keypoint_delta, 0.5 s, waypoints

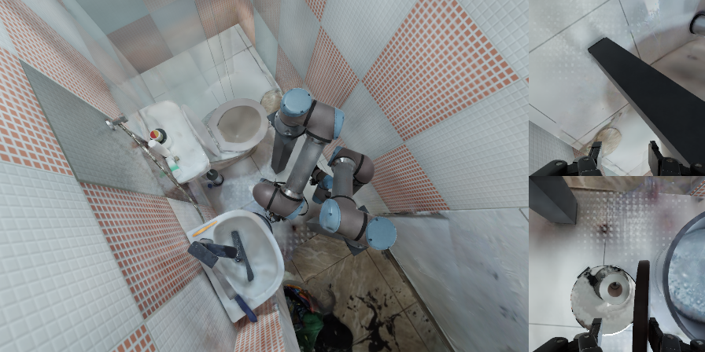R 94 1851 53, 0 100 0, -83 0 -55, 50. L 278 1773 378, -41 73 54, -89 -45 -6, 50. Camera 2267, 0 99 16, 100 0 0

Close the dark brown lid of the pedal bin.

R533516523497501499505501504 L500500500504502500496498499
